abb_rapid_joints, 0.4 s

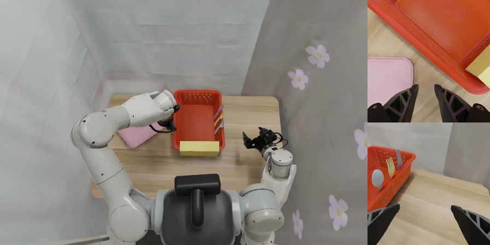R joints -114 -83 125 -135 -10 49 55, 357 -307 156, 80 20 -56, 25 -97 1, 82. L joints -31 -66 49 -97 -116 54 -1, 420 109 144, 3 -1 -100, -80 -60 -1, 26. Camera -32 34 1228, 39 -1 -92, -6 -100 -1
T_ROB_R: MoveAbsJ [-113.9,-82.8,125.5,-134.8,-9.8,49.3,54.8], vmax, fine, tool0;
T_ROB_R: g_MoveTo 82.4;
T_ROB_L: MoveAbsJ [-31.0,-66.2,48.5,-96.6,-115.8,54.5,-0.6], vmax, fine, tool0;
T_ROB_L: g_MoveTo 25.8;

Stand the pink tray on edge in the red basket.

T_ROB_L: MoveAbsJ [-27.3,-56.0,59.9,-112.9,-103.7,30.0,20.8], vmax, fine, tool0;
T_ROB_L: g_MoveTo 26.4;
